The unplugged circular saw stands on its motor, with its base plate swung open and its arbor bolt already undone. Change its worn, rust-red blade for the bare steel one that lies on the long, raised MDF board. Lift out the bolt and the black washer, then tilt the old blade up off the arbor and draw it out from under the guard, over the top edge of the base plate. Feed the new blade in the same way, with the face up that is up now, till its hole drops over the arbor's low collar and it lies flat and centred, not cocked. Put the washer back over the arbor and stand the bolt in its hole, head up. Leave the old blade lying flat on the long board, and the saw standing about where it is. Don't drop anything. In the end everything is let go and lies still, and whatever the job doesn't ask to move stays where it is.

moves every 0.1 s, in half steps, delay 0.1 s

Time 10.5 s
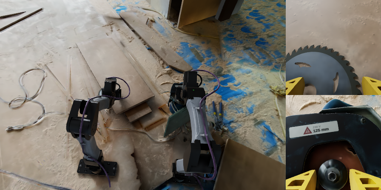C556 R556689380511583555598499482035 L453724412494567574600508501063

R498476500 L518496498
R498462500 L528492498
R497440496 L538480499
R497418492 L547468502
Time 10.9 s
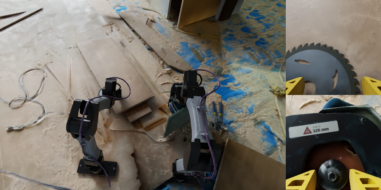C556 R556689380511584553598499482035 L453724411492568573600509503063

R497412494508502499500 L547454506
R499412494512502498500 L544444512506504497500
R500422498516502498500 L537434519509502495500
R501428506518502498500 L532428528515502494500
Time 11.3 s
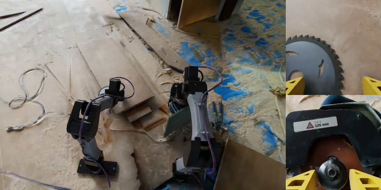C556 R556685377510588547598498482035 L458724407492573568599511500063

R500426516522502497500 L531422534519500493500
R501426522524502497500 L527424539523500493500
R501430526526502497500 L526418545525500493500
R501434526526502497500 L527412549529498492500
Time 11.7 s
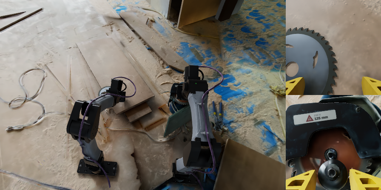C556 R556684375510589544598498482035 L460724405492577563599512498063

R501434526526502497500 L527408551531498492500
R502434528528502496500 L529402553533498490500
R501440524526502497500 L528400557535498489500
R503456520520502497500 L524400559537496489500
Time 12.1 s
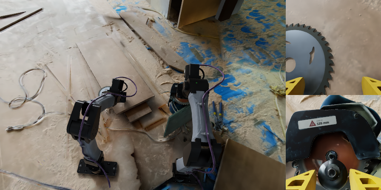C556 R556681376510588546598498482035 L461724403492579561599513497063

R502466516516502498500 L522400564539496489500
R504472512514502498500 L521400566539496489500
R501480508510502499500 L521400566541496489500
R500486502508502501500 L521400568541496489500
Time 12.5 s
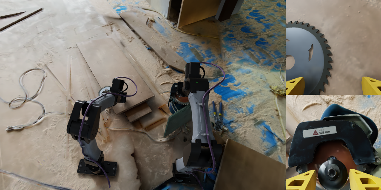C556 R556677378511585551598498482035 L461724403492580560599513497063

R500490498 L518408562539496491500
R500494498 L513426553533498492500
L507450541528498494500
R500508498 L506470531520498495500
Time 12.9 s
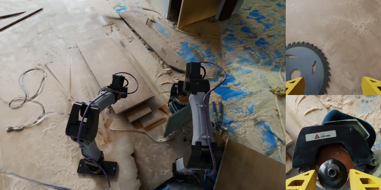C556 R556675379512583555598499481035 L463715407493574567599510499063

R500510498 L505478524516498496500
R500510498 L505484520512500496500
R500510498 L504490514508500499500
R500510498 L503496508
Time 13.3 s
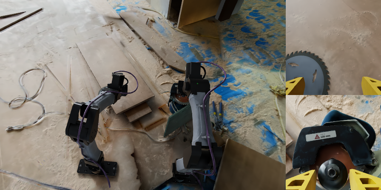C556 R556674379512583555598499481035 L464712410494569572600509501063

R500510498
R500508498
R500506500 L502506498
R500504500 L500506498
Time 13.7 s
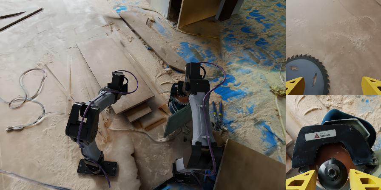C556 R556675379512583555598499481035 L464711411494568573600508501063

R498504500 L500506498
R498504500 L500506498
L500506498
L500506498
L500506498
L500506498
R514500498498504500500 L513498494499500492500
R528498494498508500500 L529490490498500484500
R549494490498516500500 L552476483500500472495
R569490485498522500500 L572462478501500460495
R561488486498518500500 L566462477499502460495
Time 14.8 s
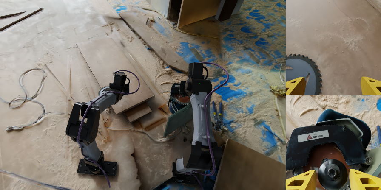C556 R560675378514583554597499476035 L468710411497567574600503501060

R560486482498520500500 L569454473498502456494
R562482480498520500500 L572450468498500452495
R554484481498518500500 L564460467496502456500
R558486478496520501500 L570458463494502454500
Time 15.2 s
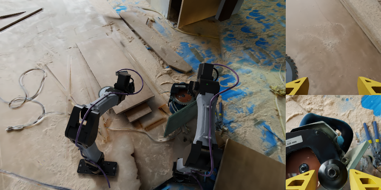C556 R571674376521582553594499465035 L478705408508565575599486502053

R561492474496520501500 L571458460492502451500
R553494477496518501500 L564462463492504457500
R559496472496520503500 L567458459490504455495
R561496470496520503500 L571456454488504451495
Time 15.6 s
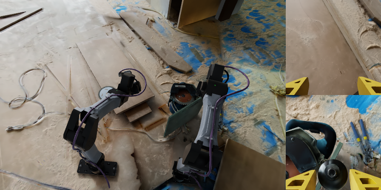C556 R580673373527582550589499455035 L488700405520563575595468502052

R553496473496518503500 L561460460488504457500
R542496478496514503500 L564458453486506455495
R530496484496510503500 L566458449484506452495
R522496487496508503500 L556464452485506460500
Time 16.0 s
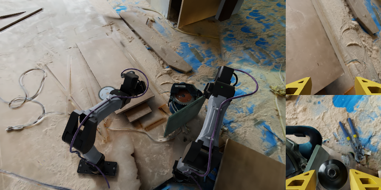C556 R589673369532582547584499446035 L497696400532561573587451503045

R515496490494506503500 L561462446482508456500
R505496495 L565462441480508454500
R502498498 L554466449483508460500
R501498496 L557464442480510458495
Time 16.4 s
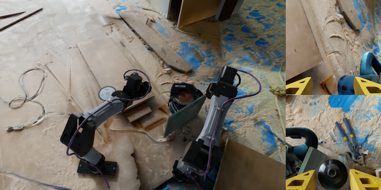C556 R591673368533582546582499443035 L506692394544558569577436505044

R501498496 L558464438478510454495
R501498496 L549470445481508462495
R501498496 L552470437477510461494
R499500496 L554472432474510457500
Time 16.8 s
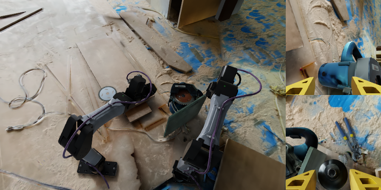C556 R591672368533583546582499443035 L514688388553555564566426509038

R499500496 L543476442479510464500
L546476433475512461500
L547478427470514460500
L538484437475512467500
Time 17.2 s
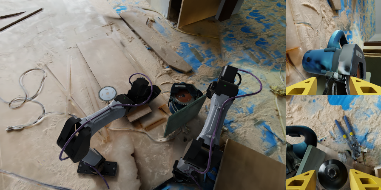C556 R591673367532584544582498443035 L520685381563552558554417515034

L542484436475514467495
L542484438475512465495
L535488447480512470500
L539492459482512474500
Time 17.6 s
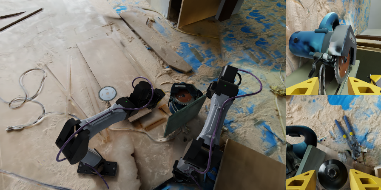C556 R591672367532584544582498443035 L528683373572548550542412524029

L539492473485510478500
L534494479490510483500
L535506487491508489500
L534514498493508493500
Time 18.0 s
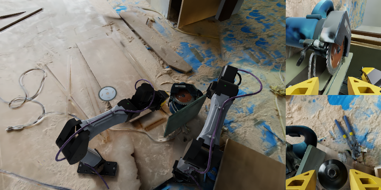C556 R591673367532584544582498443035 L532681370577544547535410527029

L534516502493508495500
L531506504495506493500
L529496504499506492500
L529494504499506492500
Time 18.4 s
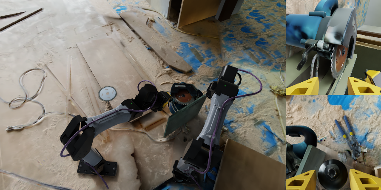C556 R591673367532584544582498443035 L535685370577545545535411530029

L529498504499506492500
L527502505499506494500
L523502503499506494500
L518498502499506494500
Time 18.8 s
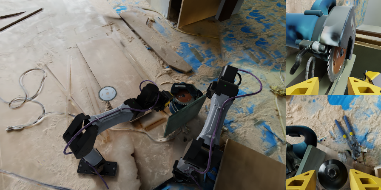C556 R591673367532584544582498443035 L538685371578544545534411529029

L514494500499506494500
L512494498499506494500
L512494498499506496500
L512496496497506496500
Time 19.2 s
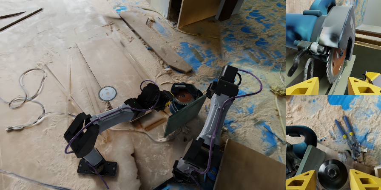C556 R591673367532584544582498443035 L539685372578544545534410529029

L510498497497506496500
L507500495497504496500
L503500496
hold
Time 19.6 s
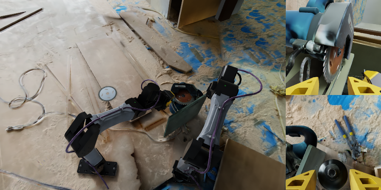C556 R591673367532584544582498443035 L540684372579543543533410529029

hold
L500504500
L498504500
L498504500
L498504500
L498504500
L498504500
L498504500
L502508500
L506512501
L515520504500500498500
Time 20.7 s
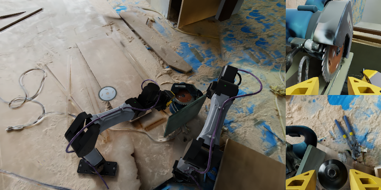C556 R591672367532584544582498443035 L540684372580542543532410529029

L521526503499502496500
L527522507
L529518508
L529510508
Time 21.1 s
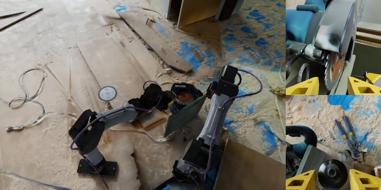C556 R591672367532584544582498443035 L543688373580542542531410529029

L528496510
L526482511503500496500
L517482508500498486490
L511482507497496476490
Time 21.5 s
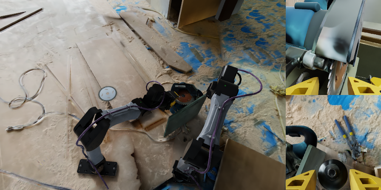C556 R591672367532584544582499443035 L546690374581542541532410530029

L504478503496496466488
L500486500491496463493
L496488501491496463492
L498482500493496463495
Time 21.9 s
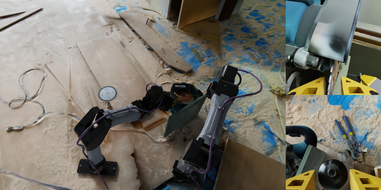C556 R591672367532584544582499443035 L548688374585532542518407533012

L497484504496496472495
L497490504497498480500
L495492505498498488495
L493500505
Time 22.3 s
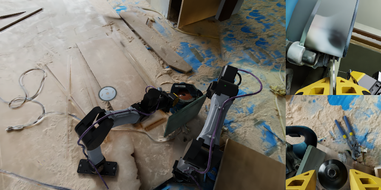C556 R591672367532584544582499443035 L548686374588521543506407535002

L493502505
L493502505
L495502505
L495502505
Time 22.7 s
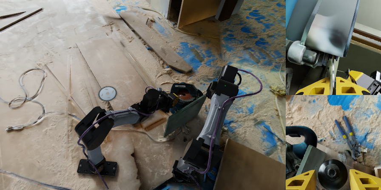C556 R591672367532584544582499443035 L548686374588520543504407536002

L497502504
hold
hold
hold
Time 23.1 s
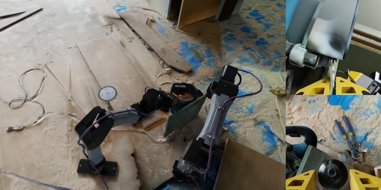C556 R591672367532584544582499443035 L548686374588520543503407536002

L500498498498500502506
L499496496
L501492492494502503500
L500488488490502503500
L498484482488502504500
L495482474488502504500
L489478465488502504500
L487474459490502503500
L480472454492502503500
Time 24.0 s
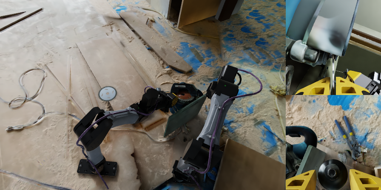C556 R591672367532584544582499443035 L547686373588521543503408539002

L479470448
L472468443
L468468444
L464464438
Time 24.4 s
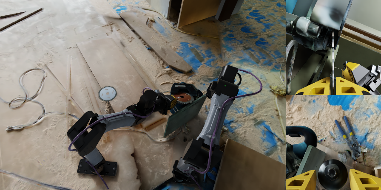C556 R591672367532584544582499443035 L544683367589521541503409540002

L459462437
L448452444501496506500
L437444454503494508500
L425446484506490511500
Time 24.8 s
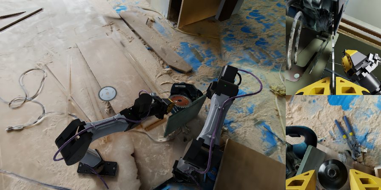C556 R591672367532584544582499443035 L539678359589522539504409541002

L414454505510488517500
L420472519511488521500
L426486536511488523500
L435486543513490521500
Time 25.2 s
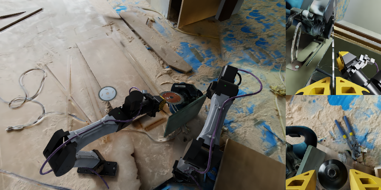C556 R591672367532584544582499443035 L527673361585526546506409540002

L443478542515492518500
L454476546516494514500
L462482549518496512500
L465492559516494512500
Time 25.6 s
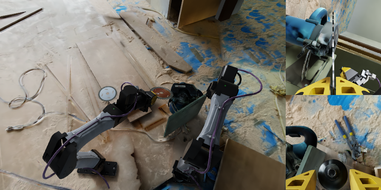C556 R591672367532584544582499443035 L517676370578532553511408539002

L478494545513498510500
L480494547515498510500
L476488550519498508500
L468492563519494508500
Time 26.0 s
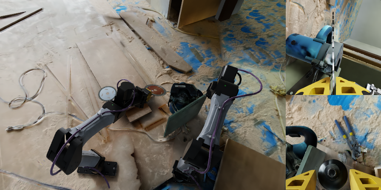C556 R591672367532584544582499443035 L511682379573537557515409540002

L478482547519496506500
L479488543521498505500
L475494542521498505500
L465508553521496507500
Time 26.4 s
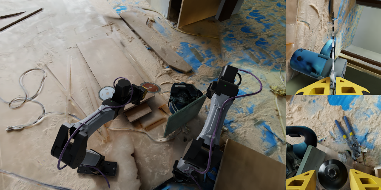C556 R591672367532584544582499443035 L506686387568539562517409539002

L473508538517498506500
L474520530515498508500
L471526528515500508500
L460534535515498508500
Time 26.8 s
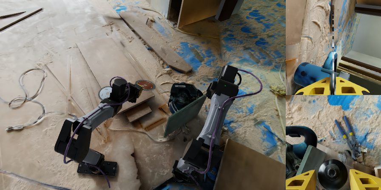C556 R591672367532584544582499443035 L500691393564539566518409537002

L468526530513498508500
L471524528513498508500
L472522532515500508500
L463534539515498508500
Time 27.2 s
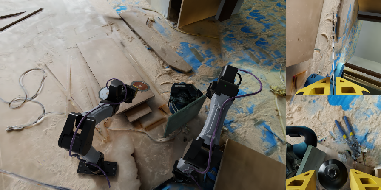C556 R591672367532584544582499443035 L493700399560541569520409537002

L471526528513498508500
L479530523513500508500
L483530522515502508500
L487536522515502506514
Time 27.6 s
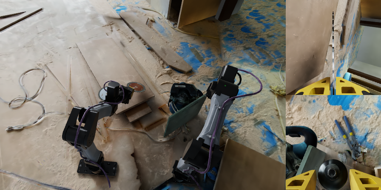C556 R591672367532584544582499443035 L487709403556542571521410537002

L492542513513502504500
L505520507507504507508
L509502507502506512500
L509502505488506520508
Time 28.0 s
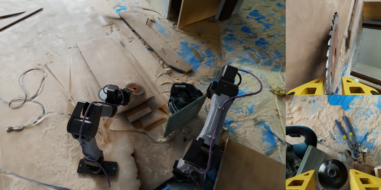C556 R591672367532584544582499443035 L485717404554543572522410537015

L507516505476506529508
L499522494470504530508
L491532479468502532500
L481536460469502528500
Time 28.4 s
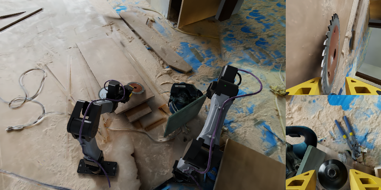C556 R591672367532584544582499443035 L485717407552551568529414542025

L474524455477502523500
L461488461490502515500
L447460465501502508500
L425458465504500503500
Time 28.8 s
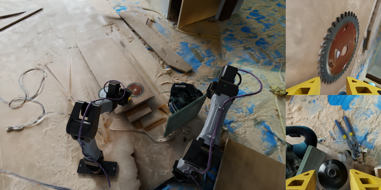C556 R591672367532584544582499443035 L481720403549561563534420550026

L418468460506504501500
L438482460502508500500
L444492459502512498500
L444492459506514497500
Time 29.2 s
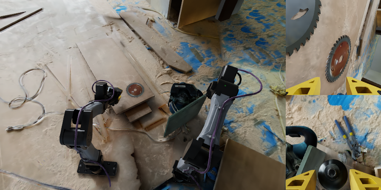C556 R591672367532584544582499443035 L467715401546556568531417547026

L432492459507512495500
L455488464508512497500
L458478469512514496500
L456476470514516496500
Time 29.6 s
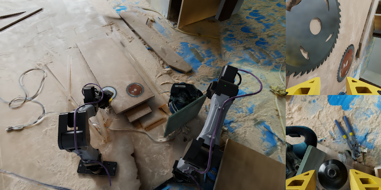C556 R591672367532584544582499443035 L454717397547554570528416547026

L437478468515514494500
L456482472512514496500
L464488468511516494500
L464496468511516492500
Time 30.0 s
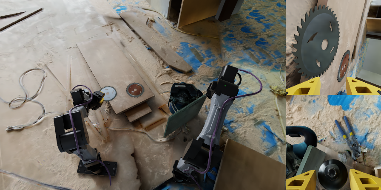C556 R591672367532584544582499443035 L442715395548548573525412540026

L460502469511514491500
L468520472511514489500
L489528477512516486500
L504522481513516488500
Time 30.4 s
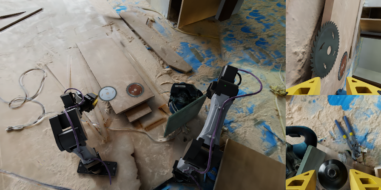C556 R591672367532584544582499443035 L433715393550542576523409535026

L511518489515512490500
L515512494517512494500
L514514496515510492500
L512514498511506491500
